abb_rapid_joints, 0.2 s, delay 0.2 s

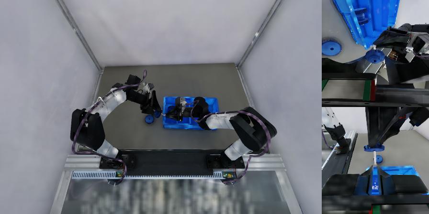R joints 34 93 30 52 -50 -8, 240 11 138, 9 99 -10, 100 -9 -2, 12. L joints -20 93 69 -48 51 -20, 250 72 171, -7 -80 -59, -12 -59 80, 61. Camera -103 19 855, 48 4 -87, 0 -100 -4
T_ROB_R: MoveAbsJ [33.9,92.5,30.4,51.5,-49.9,-7.5], vmax, fine, tool0;
T_ROB_R: g_MoveTo 11.8;
T_ROB_L: MoveAbsJ [-19.6,93.0,69.4,-48.0,51.0,-19.7], vmax, fine, tool0;
T_ROB_L: g_MoveTo 61.3;

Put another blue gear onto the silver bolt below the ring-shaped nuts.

T_ROB_R: MoveAbsJ [33.9,92.5,30.4,51.3,-49.9,-7.5], vmax, fine, tool0;
T_ROB_R: g_MoveTo 0.0;
T_ROB_L: MoveAbsJ [-20.1,93.3,68.4,-46.1,50.8,-20.6], vmax, fine, tool0;
T_ROB_L: g_MoveTo 20.6;
